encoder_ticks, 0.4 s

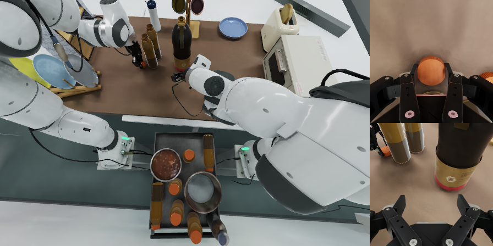R joints -45 -34 95 -151 -15 202 54, 376 44 102, 67 41 -62, 52 -86 0, 88. L joints -16 4 0 -139 -7 144 -100, 485 310 16, 1 -7 -100, 100 8 0, 42. Camera -119 -9 702, 32 2 -95, 7 -100 0
1538,1659,3132,326,1880,4346,2664,88,1871,2091,2048,469,1963,3684,913,42

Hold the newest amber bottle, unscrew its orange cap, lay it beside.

1538,1658,3132,326,1880,4343,2664,87,1871,2091,2049,469,1963,3684,915,62
